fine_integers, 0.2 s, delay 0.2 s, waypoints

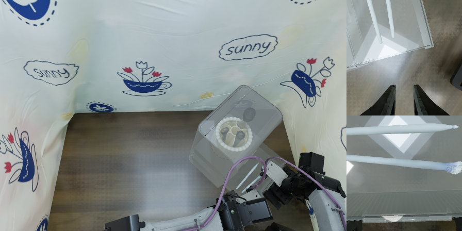R 177 -343 100, 16 16 -97, 68 -74 0, 89. L 113 -186 140, 21 -35 -91, -88 -47 -3, 18. Camera 60 40 938, 45 -3 -89, -3 -100 2
17733,-34324,9958,-28297,-11037,-3223,8873,11302,-18625,13967,24835,-14991,5474,1773

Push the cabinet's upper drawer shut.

19795,-32388,9958,-27107,-10657,-6067,8960,8462,-13533,14967,24647,-15909,4700,8960
